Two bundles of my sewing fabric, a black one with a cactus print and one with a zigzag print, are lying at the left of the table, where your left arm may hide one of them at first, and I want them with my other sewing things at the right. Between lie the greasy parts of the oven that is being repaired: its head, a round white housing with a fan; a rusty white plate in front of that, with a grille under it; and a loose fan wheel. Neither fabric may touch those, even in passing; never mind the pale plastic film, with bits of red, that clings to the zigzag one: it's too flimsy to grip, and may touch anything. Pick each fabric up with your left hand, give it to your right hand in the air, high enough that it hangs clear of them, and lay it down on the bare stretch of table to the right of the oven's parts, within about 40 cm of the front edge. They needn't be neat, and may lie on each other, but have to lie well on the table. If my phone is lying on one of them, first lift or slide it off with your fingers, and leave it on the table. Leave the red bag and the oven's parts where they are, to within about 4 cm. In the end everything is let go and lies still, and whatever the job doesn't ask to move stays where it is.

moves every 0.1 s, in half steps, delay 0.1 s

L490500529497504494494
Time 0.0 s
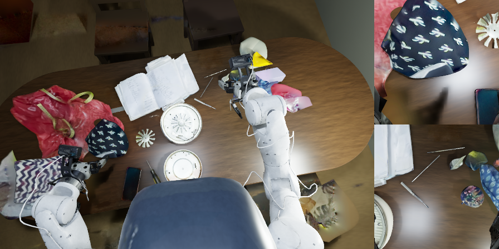C574 R546681352480560578597499525120e585692249 L404709282510560579599500488120e427694165

L480500556493508489494
L472496573493508489500
L481496550497504494500
L481496550497506492495
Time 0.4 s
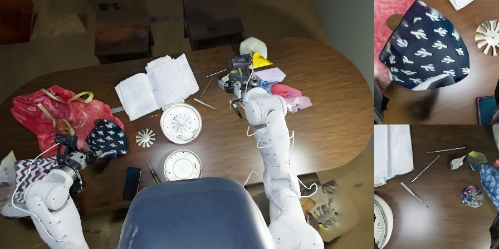C574 R546681352480560578597499525120e585692249 L401709292518562576598492484115e416694176

L480498560494508487495e431486563
L472496571491508489500e419476574
L482498546495506493500
L481498548495506493494
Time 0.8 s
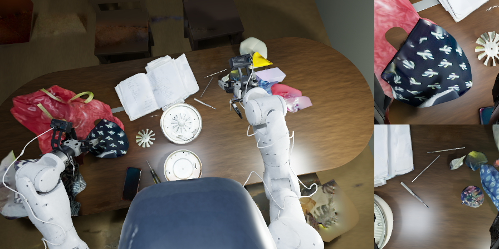C574 R546681352480560578597499525120e585692249 L397708303527564572596483479111e405692188

L480500560493508489494
L474494569493508489500e443462573
L481496548495504491500e451464546
L481498538495504493494
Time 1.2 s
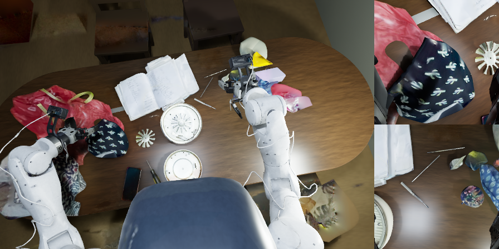C574 R546681352480560578597499525120e585692249 L393708314535564568594475475105e398687200

L487502537495504493494
L485498536497504495500
L490496529497504495500e478474531
L491496523499502496500e477472521
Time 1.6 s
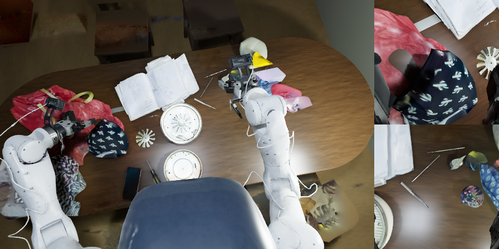C574 R546681352480560578597499525120e585692249 L391708320540565565592470473100e394683207

L491500519498502498500
L494502513
L494498513498502498500
L496498512
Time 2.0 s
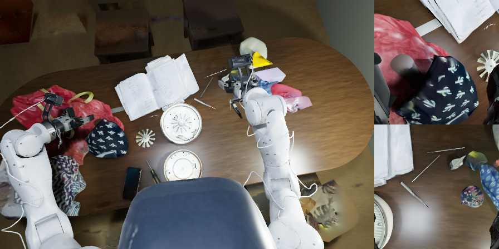C574 R546681352480560578597499525120e585692249 L390708323542565563591468472100e391679211

L496498512498500498500e484482510
L496498512e483480508
L493500507498502500500
L497500504
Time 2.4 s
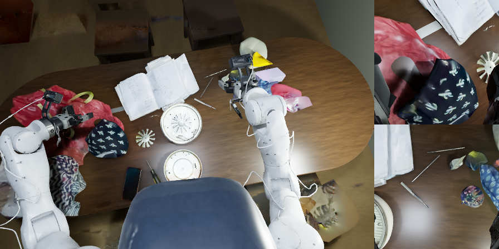C574 R546681352480560578597499525120e585692249 L389708325543565563590467472100e389677213

hold
hold
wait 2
L505518505486494496500
L511538510473486494500
